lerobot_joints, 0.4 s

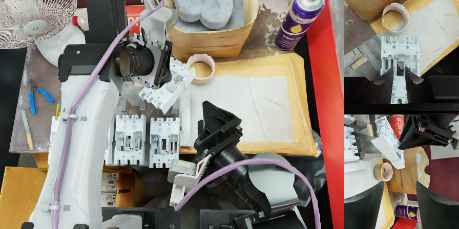R joints 16 34 29 -14 -26 -73, 254 -22 230, 71 65 -28, 47 -13 87, 56. L joints -1 94 84 -53 31 21, 366 63 192, 40 -51 -76, -54 -80 25, 20. Camera 144 8 706, 23 7 -97, 1 -100 -7
{"right_j1.pos": 15.5, "right_j2.pos": 33.7, "right_j3.pos": 29.4, "right_j4.pos": -13.6, "right_j5.pos": -26.0, "right_j6.pos": -73.4, "right_grip.pos": 64, "left_j1.pos": -0.5, "left_j2.pos": 93.6, "left_j3.pos": 84.4, "left_j4.pos": -52.6, "left_j5.pos": 30.5, "left_j6.pos": 20.8, "left_grip.pos": 23}

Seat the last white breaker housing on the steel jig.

{"right_j1.pos": 17.4, "right_j2.pos": 37.6, "right_j3.pos": 35.3, "right_j4.pos": -20.3, "right_j5.pos": -12.6, "right_j6.pos": -54.3, "right_grip.pos": 65, "left_j1.pos": -4.5, "left_j2.pos": 89.3, "left_j3.pos": 78.9, "left_j4.pos": -44.3, "left_j5.pos": 16.7, "left_j6.pos": 6.9, "left_grip.pos": 0}
